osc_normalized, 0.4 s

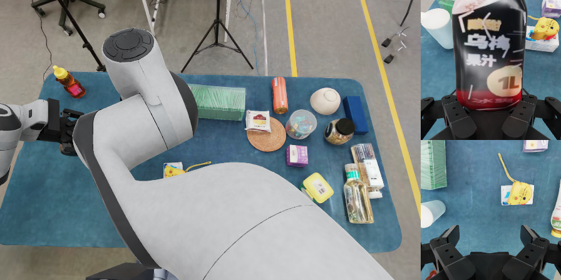R 477 93 274, 5 8 -100, -100 -7 -6, 85. L 492 326 162, 20 -58 -79, -96 -30 -2, 62. Camera 230 -57 839, 37 1 -93, 6 -100 1

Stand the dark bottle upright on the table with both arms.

[-0.332, -0.023, -0.576, -0.075, 0.058, -0.340, -1.00, -0.089, 0.239, 0.055, -0.545, -0.198, 0.094, 0.44]
